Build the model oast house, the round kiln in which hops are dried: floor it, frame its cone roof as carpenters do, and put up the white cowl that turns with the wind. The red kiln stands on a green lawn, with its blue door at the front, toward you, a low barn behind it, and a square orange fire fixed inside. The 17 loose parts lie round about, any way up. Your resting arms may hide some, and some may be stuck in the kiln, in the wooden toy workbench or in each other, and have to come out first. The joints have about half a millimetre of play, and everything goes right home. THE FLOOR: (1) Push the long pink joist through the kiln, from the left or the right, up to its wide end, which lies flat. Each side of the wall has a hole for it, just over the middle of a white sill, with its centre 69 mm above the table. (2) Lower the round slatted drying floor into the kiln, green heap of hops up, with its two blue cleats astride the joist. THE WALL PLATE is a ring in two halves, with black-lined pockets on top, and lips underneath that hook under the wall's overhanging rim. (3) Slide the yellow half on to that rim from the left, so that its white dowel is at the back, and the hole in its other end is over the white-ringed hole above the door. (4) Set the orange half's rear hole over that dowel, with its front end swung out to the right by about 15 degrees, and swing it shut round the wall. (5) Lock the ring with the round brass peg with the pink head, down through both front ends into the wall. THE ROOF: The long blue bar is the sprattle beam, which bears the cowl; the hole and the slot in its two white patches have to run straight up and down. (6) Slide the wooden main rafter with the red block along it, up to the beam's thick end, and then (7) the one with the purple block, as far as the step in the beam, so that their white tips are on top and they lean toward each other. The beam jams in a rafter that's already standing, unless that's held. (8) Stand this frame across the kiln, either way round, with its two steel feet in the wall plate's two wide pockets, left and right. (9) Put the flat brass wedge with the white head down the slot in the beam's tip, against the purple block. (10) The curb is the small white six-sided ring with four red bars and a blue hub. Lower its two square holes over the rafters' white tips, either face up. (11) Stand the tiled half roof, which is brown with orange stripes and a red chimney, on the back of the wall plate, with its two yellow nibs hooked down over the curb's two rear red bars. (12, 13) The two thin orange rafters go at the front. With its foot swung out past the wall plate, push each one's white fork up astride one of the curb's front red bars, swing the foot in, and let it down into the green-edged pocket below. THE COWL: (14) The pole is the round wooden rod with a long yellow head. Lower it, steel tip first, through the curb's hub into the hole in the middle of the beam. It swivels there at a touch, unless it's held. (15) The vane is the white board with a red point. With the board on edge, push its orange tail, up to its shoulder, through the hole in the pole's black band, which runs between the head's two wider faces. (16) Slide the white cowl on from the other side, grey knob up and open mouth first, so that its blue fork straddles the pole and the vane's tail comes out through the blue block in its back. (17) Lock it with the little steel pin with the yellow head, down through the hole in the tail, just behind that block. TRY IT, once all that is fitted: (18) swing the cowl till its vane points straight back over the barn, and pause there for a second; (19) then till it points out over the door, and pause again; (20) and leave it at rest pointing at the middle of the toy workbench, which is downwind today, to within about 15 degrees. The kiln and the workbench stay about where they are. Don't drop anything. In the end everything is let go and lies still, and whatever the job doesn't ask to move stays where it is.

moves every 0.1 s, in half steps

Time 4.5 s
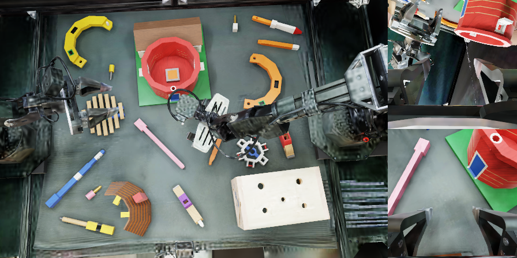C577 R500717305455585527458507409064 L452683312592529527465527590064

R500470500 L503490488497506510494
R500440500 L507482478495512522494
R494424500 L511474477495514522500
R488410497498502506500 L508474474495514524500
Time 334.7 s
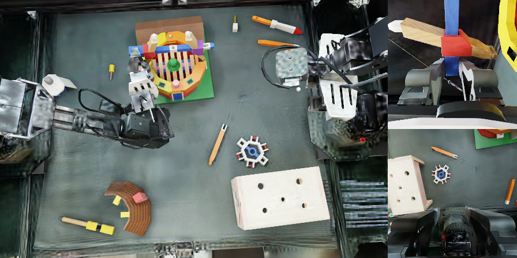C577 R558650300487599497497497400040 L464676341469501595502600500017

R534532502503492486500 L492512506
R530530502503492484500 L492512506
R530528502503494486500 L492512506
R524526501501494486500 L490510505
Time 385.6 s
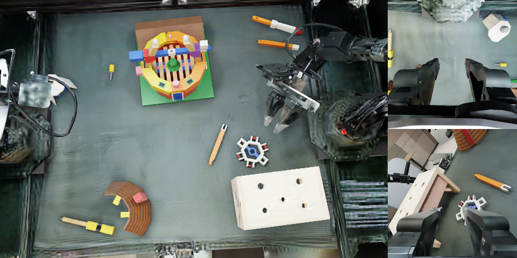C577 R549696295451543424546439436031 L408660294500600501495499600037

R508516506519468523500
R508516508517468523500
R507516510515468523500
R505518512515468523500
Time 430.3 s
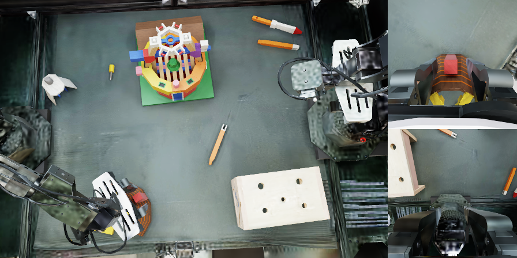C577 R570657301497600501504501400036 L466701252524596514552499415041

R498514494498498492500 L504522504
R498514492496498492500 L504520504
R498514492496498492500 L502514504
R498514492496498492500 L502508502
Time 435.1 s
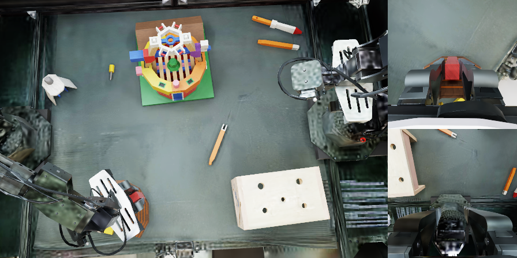C577 R570657301497600501504501400036 L467693253522596515554501416018

R496514492496498492500 L500488498
R496514494498498492500 L502488498
R496514494498498492500 L502488498
R496514492496498492500 L502490498
R498514492496498492500 L500490498
R498514492496498492500 L500490498
R498514494498498492500 L500492498
R498514494498498492500 L500492498
R498514492496498492500 L500492498
R496514492496498492500 L500496498
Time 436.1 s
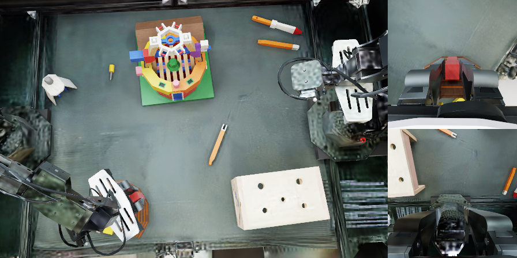C577 R570657301497600501504501400036 L467692253522596515554501416018

R496514492496498492500 L500496498
R496514494498498492500 L500496498
R498514494498498492500 L500496498
R496514492496498492500 L500496498
R496514492496498492500
R498514492496498492500
R498514494498498492500
R498514494498498492500
R496514492496498492500
R496514492496498492500 L517466525500496494490
R496514492496498492500 L533432550503490488490
R498514494498498492500 L542408575505482484490
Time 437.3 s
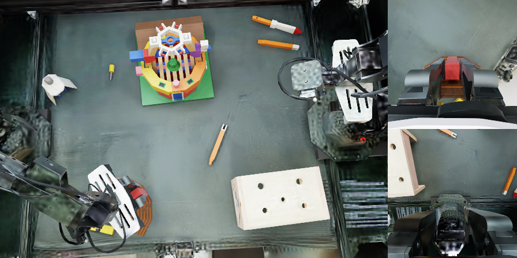C577 R570657301497600501504501400036 L470685257526595516556498417018

R496514494498498492500 L541406587507480484490
R498514492496498492500 L535406590507478484490
R496514492496498492500 L529408590505478486490
R498514492496498492500 L523408591505476486490
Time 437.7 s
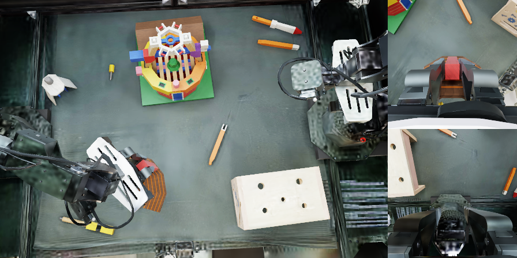C577 R570657301497600501504501400036 L475670269532592521564495423018

R496514494498498492500 L520408595505474486490
R496514494498498492500 L512410597503474486490
R498514492496498492500 L508412599503472486490
R496514492496498492500 L502412600501472486490
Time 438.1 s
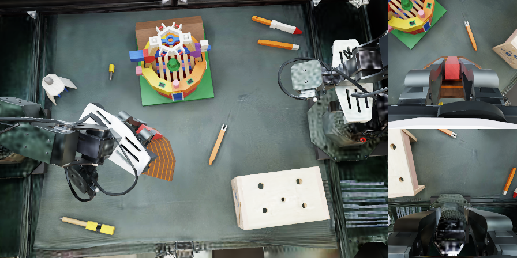C577 R570657301497600501504501400036 L478652287537589528575490435018

R498514492496498492500 L498416602501470488490
R496514494498498492500 L492418604499468488490
R496514494498498492500 L488420605499468488490
R498514492496498492500 L482422605497468488490
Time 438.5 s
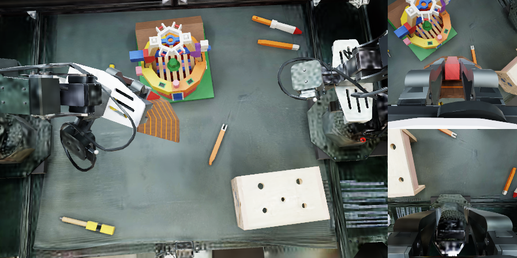C577 R570657301497600501504501400036 L476637304538586534584483449018

R498514492496498492500 L478424605495466488490
R498514492496498492500 L474428607493464488490
R498514494498498492500 L474434607491464487490
R496514494498498492500 L476446597491468489490
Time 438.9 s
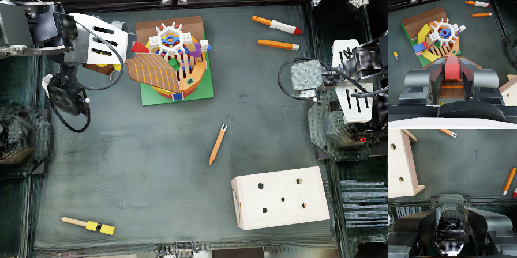C577 R570657301497600501504501400036 L471623321538584538591473468018

R496514492496498492500 L481462587490472491490
R498514492496498492500 L485470579490474493490
R496514492496498492500 L489478580488474493490
R498514494498498492500 L491486584486474493490
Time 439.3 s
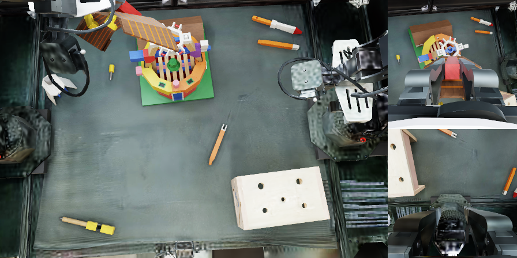C577 R570657301497600501504501400036 L468616335537584539593466484018

R496514494498498492500 L493488586486474491490
R496514492496498492500 L499502588484476493490
R496514492496498492500 L505512588484478495490
R498514492496498492500 L509520587484478495490
